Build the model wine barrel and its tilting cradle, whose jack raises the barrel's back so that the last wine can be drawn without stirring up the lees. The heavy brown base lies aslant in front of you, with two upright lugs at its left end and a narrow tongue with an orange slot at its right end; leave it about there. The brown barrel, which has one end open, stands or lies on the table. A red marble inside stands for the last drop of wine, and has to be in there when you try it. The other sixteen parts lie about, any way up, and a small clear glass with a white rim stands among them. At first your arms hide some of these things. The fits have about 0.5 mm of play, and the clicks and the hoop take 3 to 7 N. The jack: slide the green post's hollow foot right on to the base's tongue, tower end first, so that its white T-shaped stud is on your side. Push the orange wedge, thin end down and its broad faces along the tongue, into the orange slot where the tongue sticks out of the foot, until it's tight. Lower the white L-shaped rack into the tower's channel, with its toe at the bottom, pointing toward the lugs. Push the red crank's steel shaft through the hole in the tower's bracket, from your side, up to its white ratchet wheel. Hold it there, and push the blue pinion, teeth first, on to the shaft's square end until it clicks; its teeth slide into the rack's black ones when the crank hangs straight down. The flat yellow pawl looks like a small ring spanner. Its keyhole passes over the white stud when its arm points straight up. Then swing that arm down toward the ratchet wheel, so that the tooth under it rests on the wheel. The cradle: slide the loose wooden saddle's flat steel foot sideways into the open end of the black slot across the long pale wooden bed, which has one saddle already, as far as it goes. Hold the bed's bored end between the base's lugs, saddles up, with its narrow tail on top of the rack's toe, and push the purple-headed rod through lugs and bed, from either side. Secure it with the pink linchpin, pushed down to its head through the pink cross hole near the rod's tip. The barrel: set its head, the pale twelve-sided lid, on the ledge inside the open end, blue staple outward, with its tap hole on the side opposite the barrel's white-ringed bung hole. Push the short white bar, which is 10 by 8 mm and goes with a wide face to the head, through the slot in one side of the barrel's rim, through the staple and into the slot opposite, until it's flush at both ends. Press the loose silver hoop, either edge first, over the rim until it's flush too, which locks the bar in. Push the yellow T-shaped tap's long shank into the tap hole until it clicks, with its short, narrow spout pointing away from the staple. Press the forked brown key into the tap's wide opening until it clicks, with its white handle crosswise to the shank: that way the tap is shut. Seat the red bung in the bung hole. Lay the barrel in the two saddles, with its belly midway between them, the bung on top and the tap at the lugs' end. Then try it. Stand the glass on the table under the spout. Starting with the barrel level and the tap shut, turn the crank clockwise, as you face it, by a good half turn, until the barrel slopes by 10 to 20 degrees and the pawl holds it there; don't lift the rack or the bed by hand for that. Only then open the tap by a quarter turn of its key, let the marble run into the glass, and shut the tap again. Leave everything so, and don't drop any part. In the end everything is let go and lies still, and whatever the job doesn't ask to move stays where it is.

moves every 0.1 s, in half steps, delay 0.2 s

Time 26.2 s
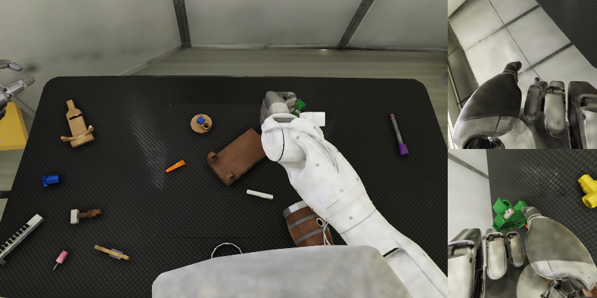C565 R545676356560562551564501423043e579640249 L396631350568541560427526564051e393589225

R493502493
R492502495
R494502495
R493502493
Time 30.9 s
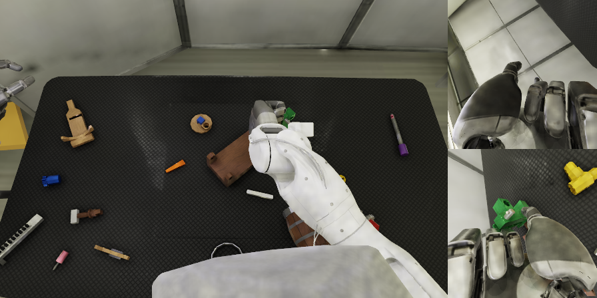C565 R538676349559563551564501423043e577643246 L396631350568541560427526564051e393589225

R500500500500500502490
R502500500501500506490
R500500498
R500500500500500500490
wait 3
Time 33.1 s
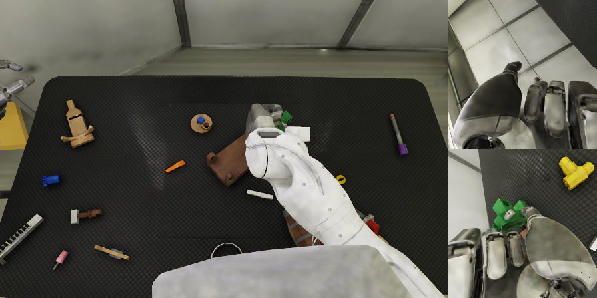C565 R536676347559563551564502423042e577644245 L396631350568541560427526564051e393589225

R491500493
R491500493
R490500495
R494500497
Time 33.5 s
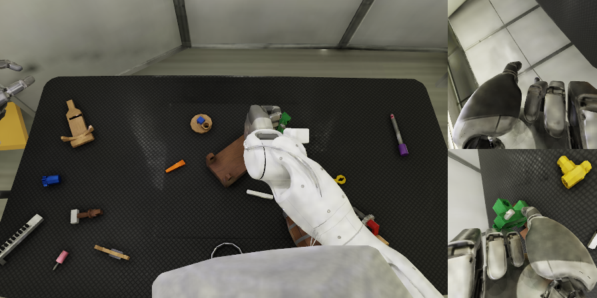C565 R535676346559563551564502423042e577644245 L396631350568541560427526564051e393589225

R494500495
R492500495e508498503
R491500493e506496503
R493500493
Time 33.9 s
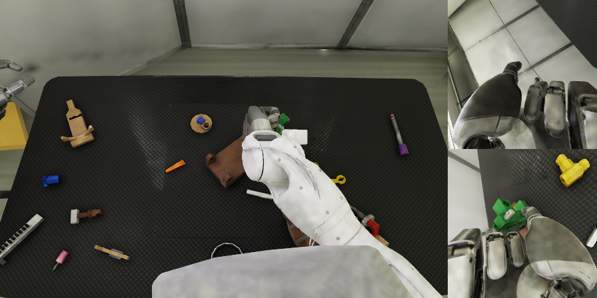C565 R534676345559563551564502423042e577644244 L396631350568541560427526564051e393589225

R492500495
R494500497
R496500498
hold
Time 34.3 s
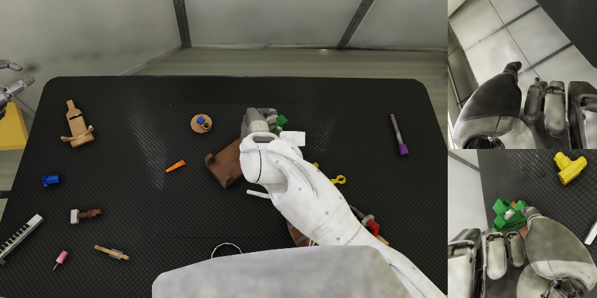C565 R533676344559563551564502423042e577644245 L396631350568541560427526564051e393589225

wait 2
R498498500
R498498500498500502490
R494500497
R494498497
R494498497
R496498498
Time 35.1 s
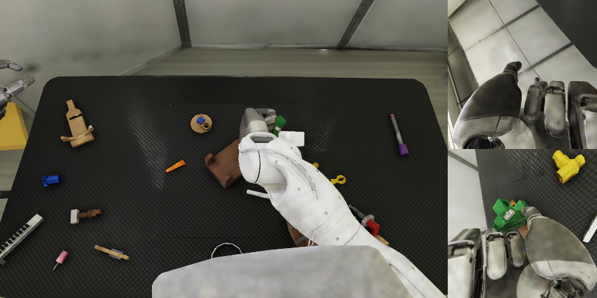C565 R532676343558564550564502423042e577644245 L396631350568541560427526564051e393589225

R496498498
hold
hold
hold
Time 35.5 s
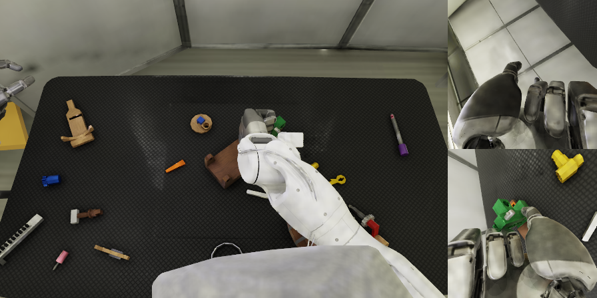C565 R531676343558564550564502423042e577644245 L396631350568541560427526564051e393589225

R498498502500500502514
R498498504500500502507
R498496502500498500515
R500496502500498500509
R502494502500500500505
R502494500
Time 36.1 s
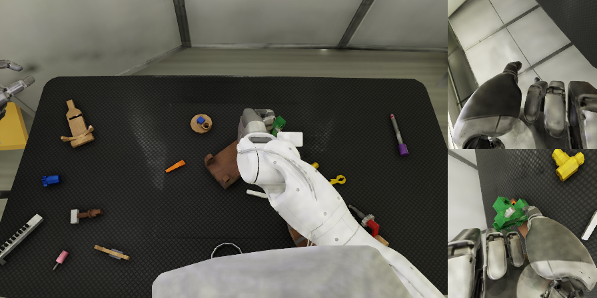C565 R531675343557565550565502424050e576644245 L396631350568541560427526564051e393589225

R496490496
R493486491
R485476487500502500507
R479470482500502500507
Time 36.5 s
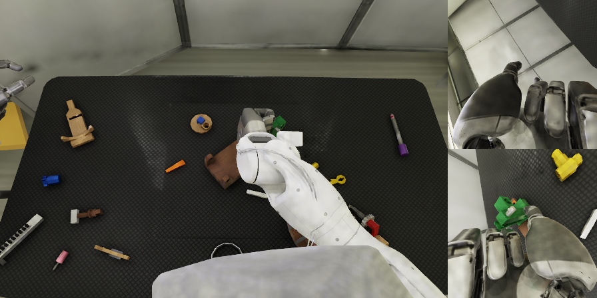C565 R530674343557565550565502424052e577644245 L396631350568541560427526564051e393589225

R487434489
R498402498
R504434502e531460539
R506480505
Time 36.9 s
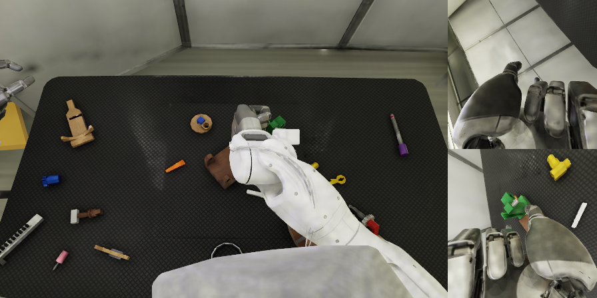C565 R526663339557565549564502423058e577642248 L396631350568541560427526564051e393589225

hold
hold
hold
L510512499498502504500e502502502
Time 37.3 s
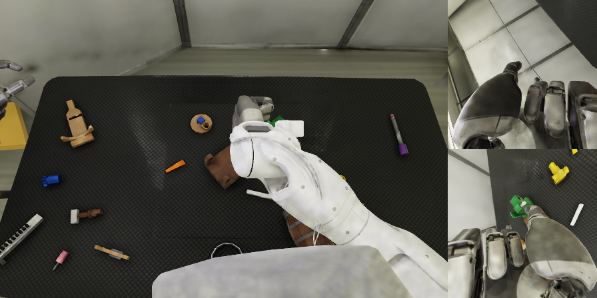C565 R527658340558565550564502423058e580637252 L396631350568541560427526564051e393589225

L537546495491508511500e503506506
L567586488482514523500e505512514
L596616476477520530500e508516519
L616632464479526536500e510522521
L627636453482530541500e512526523
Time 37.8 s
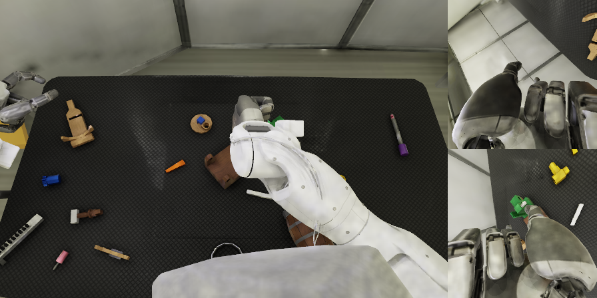C565 R527658340558565550564502423058e580637252 L407643348566555551430523567051e394591227

L634628441487532539500e514530523
L636612434491534535500e514530521
L631592429497534532500e514530519
L620570432504530524500e515528515
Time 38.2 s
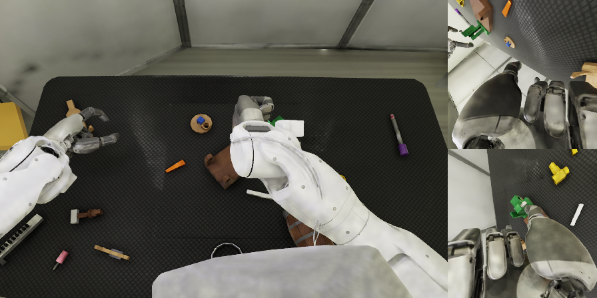C565 R527658340558565550564502423058e580637252 L434671337555578529441512580051e396597231

L604550441507526517500e513526513
L578534453505520510500e511520509
L547518470504512504500e506512505
L517506487e502504502
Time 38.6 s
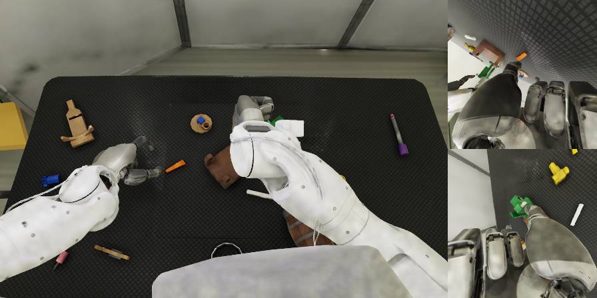C565 R527658340558565550564502423058e580637252 L456684325547586521457502590051e399602234

hold
hold
hold
hold
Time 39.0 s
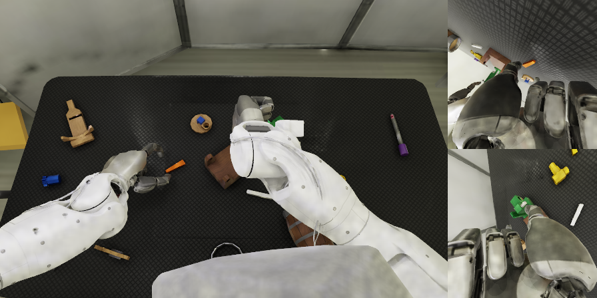C565 R527658340558565550564502423058e580637252 L462686321546586520462500592051e400603235

L504506504500498500477
L510512505500498500477
L514516505500500500492
L512516505
L512516505
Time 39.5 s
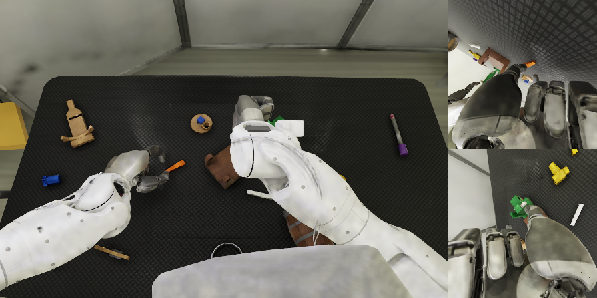C565 R527658340558565550564502423058e580637252 L463687322546586520461500592026e401604236

L512516505
L512516505
L512516503
L510512503500500500494
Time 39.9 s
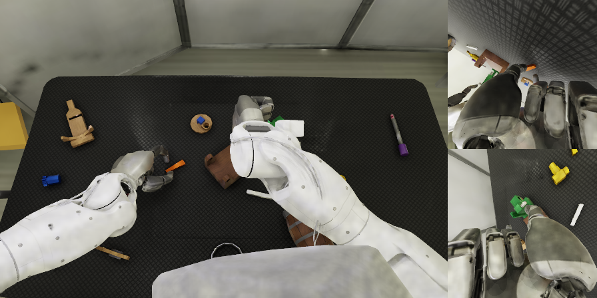C565 R527658340558565550564502423058e580637252 L465691323546586520461500592026e403606238

L508508503500500502494
L506504503500500502489
L506502503500500500492
L504502502500500500493
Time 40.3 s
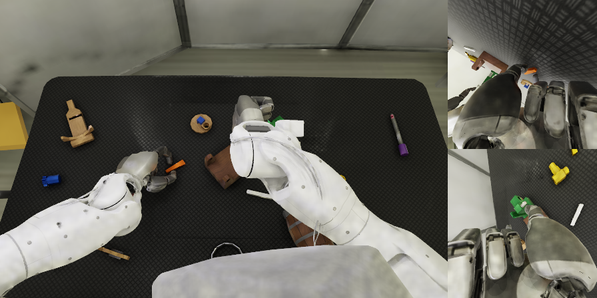C565 R527658340558565550564502423058e580637252 L467693324546587520461499592019e405608240

L504502502
L504502500500500500491
L502502498500500500493
L500502498498500500495
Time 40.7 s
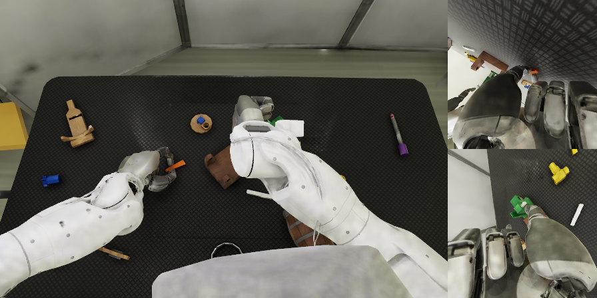C565 R527658340558565550564502423058e580637252 L468693324546587520461499592008e405608241

L500502498498502500495
L500492498500502500495
L500482498
L498438502
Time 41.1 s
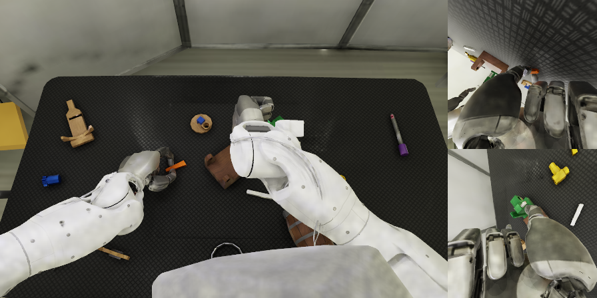C565 R527658340558565550564502423058e580637252 L468693324546586520461500592007e405609241

L500400502
L496388504
L498390502
L498436502
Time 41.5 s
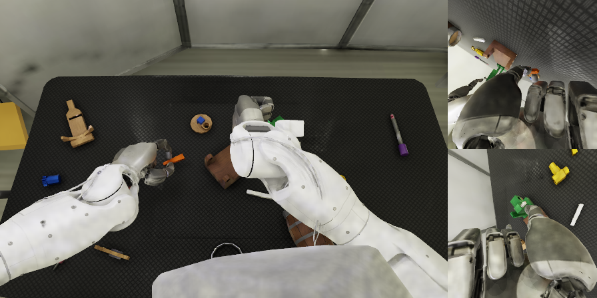C565 R527658340558565550564502423058e580637252 L468681324546587520461500592007e401603238

L498484502
hold
hold
R500500500500500500468
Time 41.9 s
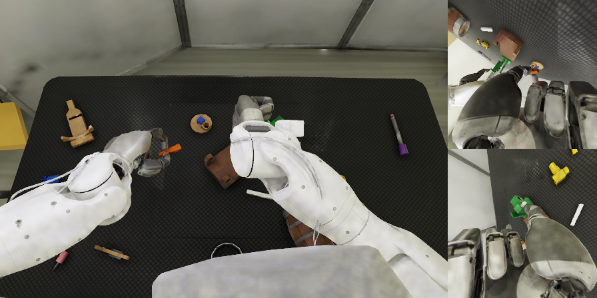C565 R527658340558565550564502423058e580637252 L468667324546586520461499592007e398597235

R500498500500500500468
R500498500500500500487
hold
hold
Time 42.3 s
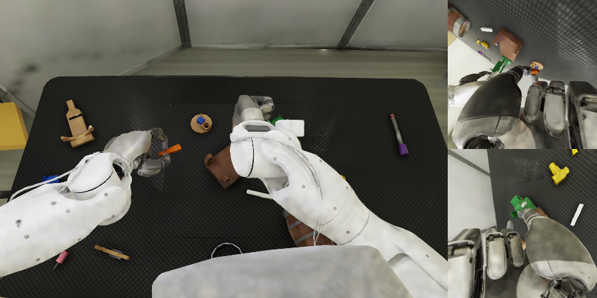C565 R527658340558565550564502423025e580637252 L468667324546587520461499592007e398597235

hold
R502500500e502500500
R508496505504500496500e504500498
R513490511509500493500e504500498
R519486516513500489500e506500499
R526480520515500485500e508500499
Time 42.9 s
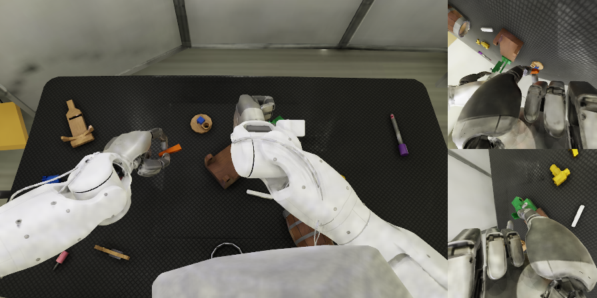C565 R528657340559563551564502423025e581637252 L468667324546587520461499592007e398597235

R532474525518500481500e510500499
R534470525522500478500e510498499
R536464525524498474500e512500497
R540456528527498470500e514498497
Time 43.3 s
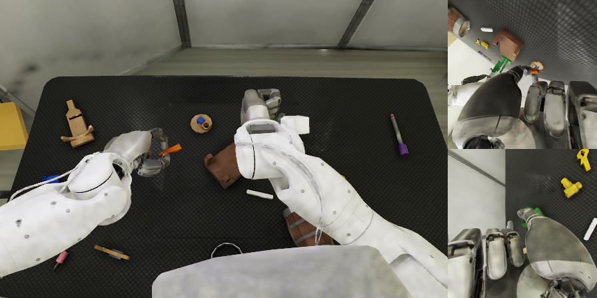C565 R534652345566548558564504423025e582637252 L468667324546587520461499592007e398597235

R540452526527500468500e514498497
R538444523529498466500e516498497
R534440519531498463500e518498496
R531436515532498459500e518498496
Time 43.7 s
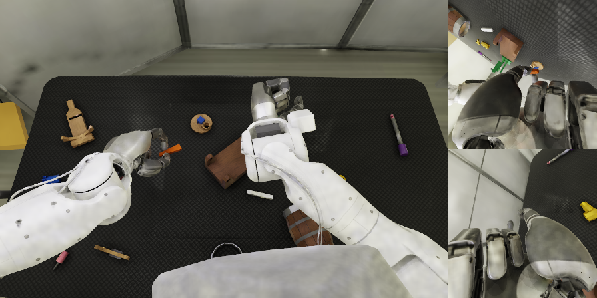C565 R541644350573524565566505425025e585637251 L468667324546587520461499592007e398597235

R525434510532498457500e518498496
R520432506532498453500e518496496
R514432501530498450500e521496494
R507432495531498448500e521496494
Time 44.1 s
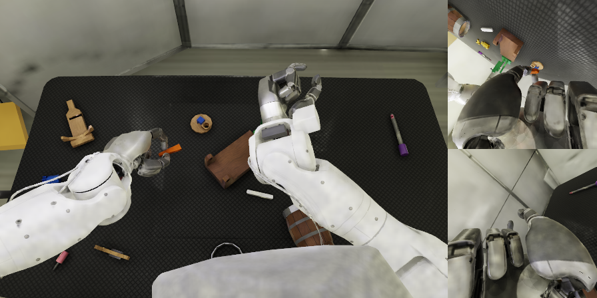C565 R548630353573485567568502427025e588636250 L468667324546587520461499592007e398597235

R499434488531498448500e523496494
R491440485529498446500e521496494
R484446480529498444500e521496494
R476454476527500444500e521496494
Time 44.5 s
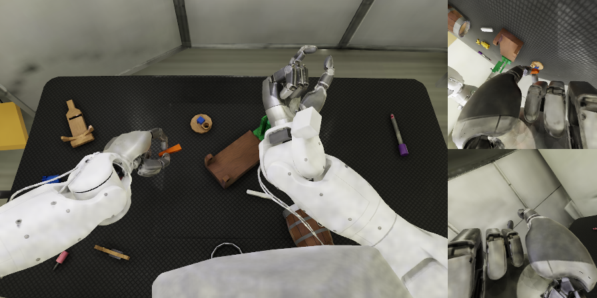C565 R549613352555440558568492427025e593635249 L468667324546587520461499592007e398597235

R472462473527502444500e521494494
R468470471527502444500e521494494
R464478471525502444500e521494492
R463488469523502446500e521494492
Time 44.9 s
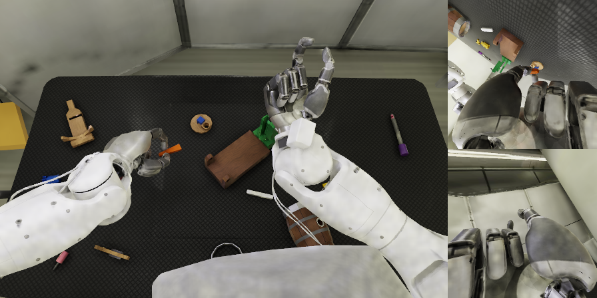C565 R543604346523412541561480424025e597634248 L468667324546587520461499592007e398597235

R463496469523504446500e521494492
R464504471523506448500e519494492
R466512471522506450500e517494493
R466516473520504452500e517494491
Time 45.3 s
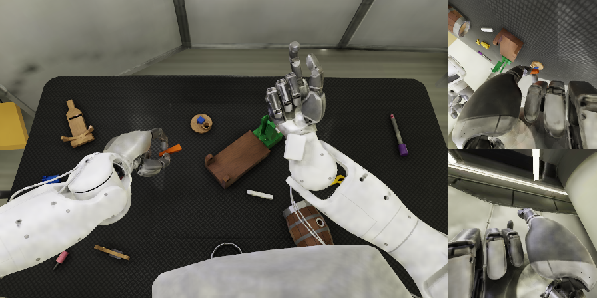C565 R536601340490404526551472419025e601633246 L468667324546587520461499592007e398597235

R468520475520506454500e515496493
R472524477520506458500e515496493
R478528480517506461500e513494493
R479528482517506463500e512494495
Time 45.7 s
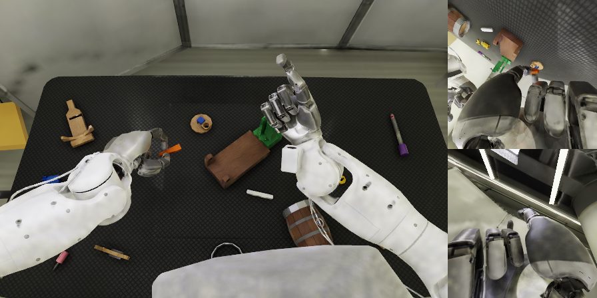C565 R528605333453413510535471411025e605632245 L468667324546587520461500592007e398597235

R483528484515506467500e510496495
R487526487513504471500e510496495
R489524489512504475500e508496497
R491520491510504481500e506496497
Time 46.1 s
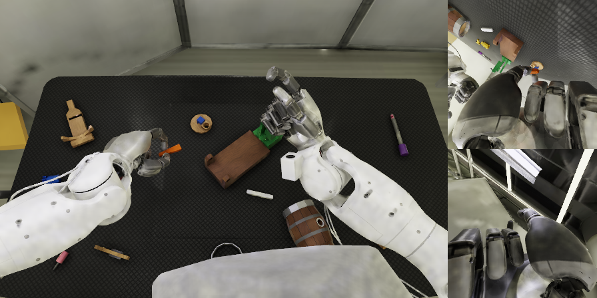C565 R524610329432427503524474406025e607631243 L468667324546587520461500592007e398597235

R495514493509502485500e504498496
R496510496507502489500e504498498
R498508498503502494500e504498498
Re502500498
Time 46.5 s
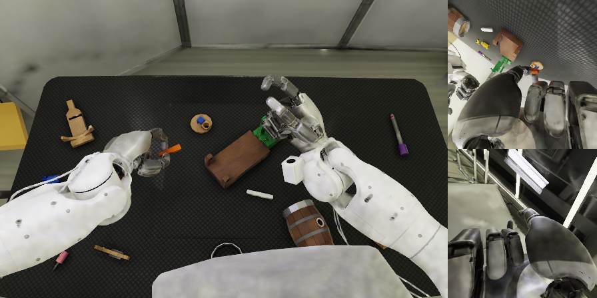C565 R522614328423437499519478404025e609630243 L468667324546587520461500592007e398597235

hold
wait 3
R498502498502500496500e502498500
R492504495505502488500e506492503
R486506495512504479500e510486505
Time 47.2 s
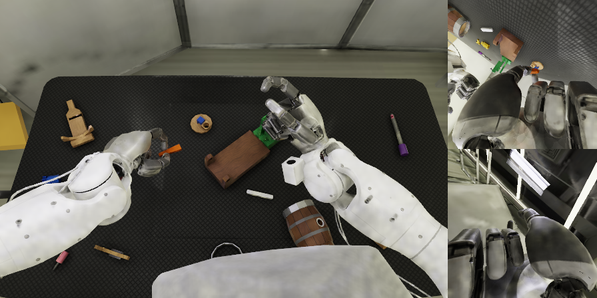C565 R522615327422438499518479404025e609630243 L468667324546587520461500592007e398597235

R485512491519504472500e511480509
R485516489525506464500e515476509
R485518489532510459500e517470510
R489522489536510455500e519466510
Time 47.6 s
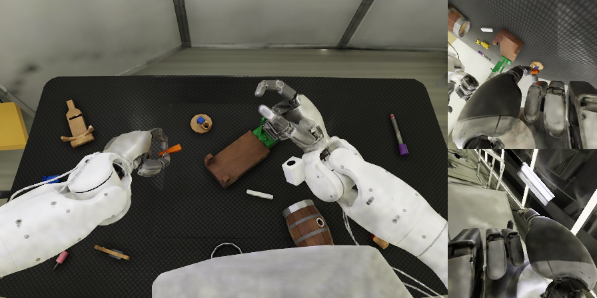C565 R519617326413450496513485402025e611627244 L468667324546587520461500592007e398597235

R495524488542510454500e521464508
R503526490546512452500e522460506
R511524491550510454500e524458504
R517522491552510454500e524458502
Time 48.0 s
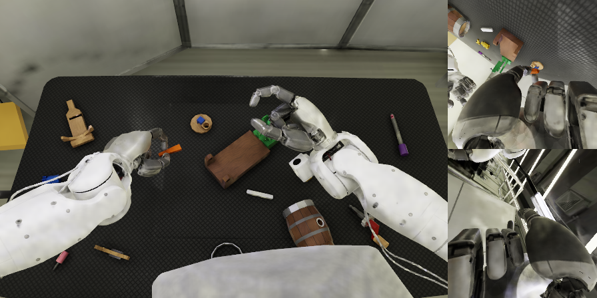C565 R516622323402484494505510401025e615620246 L468667324546587520461500592007e398597235

R521520488554508457500e524458498
R527518488554506461500e522460496
R529516489553502465500e521462494
R529512487551500466500e519464494
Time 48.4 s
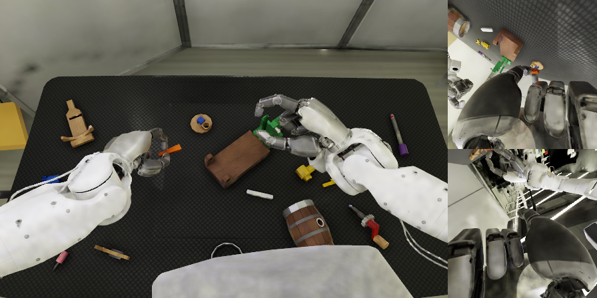C565 R520628320403523503509550414025e620611246 L468667324546587520461500592007e398597235

R527510484547498472500e519468492
R527510486540498475500e515472491
R523508484534496479500e513476491
R519504488527496484500e511482491
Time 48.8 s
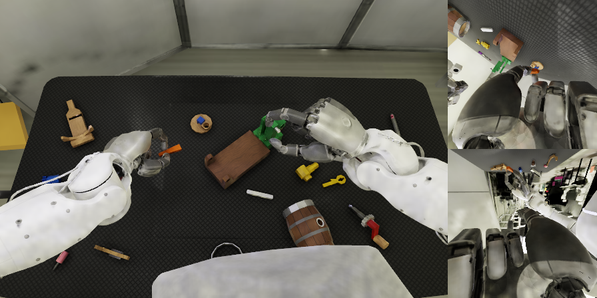C565 R526631317410542515524574437025e624603244 L468667324546587520461500592007e398597235

R515504489521496490500e507488495
R508502495512498495500e504492496
Re502498498
hold
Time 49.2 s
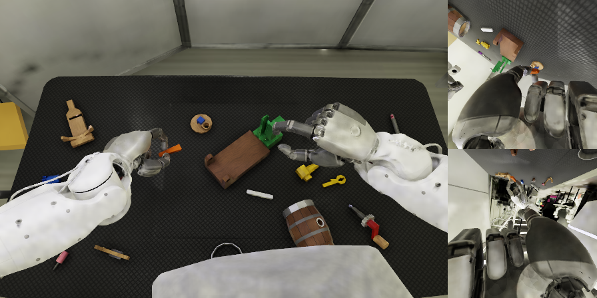C565 R529632314415548521534581452025e626600243 L468667324546587520461500592007e398597235

hold
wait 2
L508500503498502498496e502502504
L532498507495512493496e509510513
L562496507491524489496e518522524
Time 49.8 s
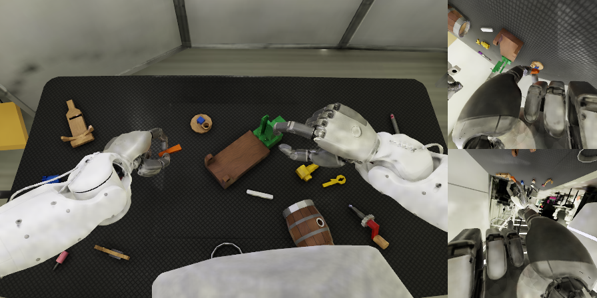C565 R529632314415548521534582453025e626600243 L468667324546587520461500592007e398597235

L590492506488534481496e529534533
L608482501484540473496e537542537
L619470490481542462496e545550538
L620454480476544454496e551554535
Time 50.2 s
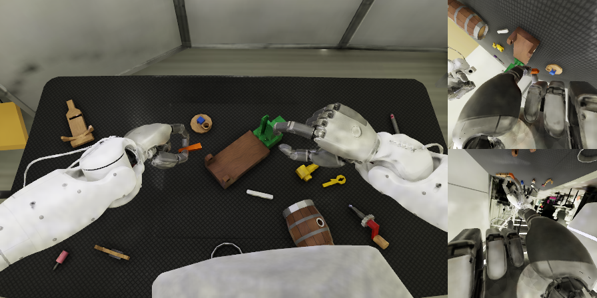C565 R529632314415548521534582453025e626600243 L483666326558581502481511598007e403603240

L611440474474542450496e556556531
L593428470475538446496e554554523
L571424468477532444496e551550517
L548430474478526448496e545542510
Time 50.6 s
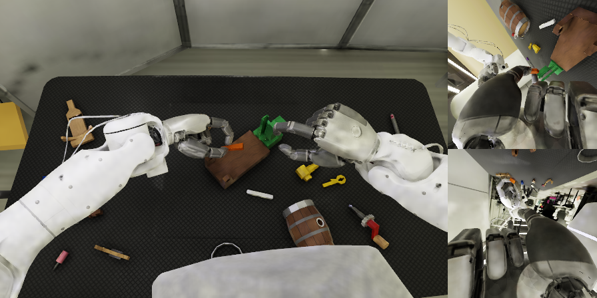C565 R529632314415548521534582453025e626600243 L505657322576559472515526595007e412613247

L530444483483518460496e536532507
L515466489490510477496e522518502
L504488496497504492496e508508501
hold
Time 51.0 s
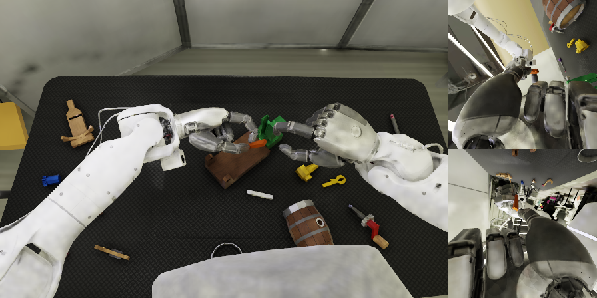C565 R529632314415548521534582453025e626600243 L516641317583522449544529585007e422622250

hold
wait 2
R494504499498502498500
R486508501498502496500
R484508501500502496500
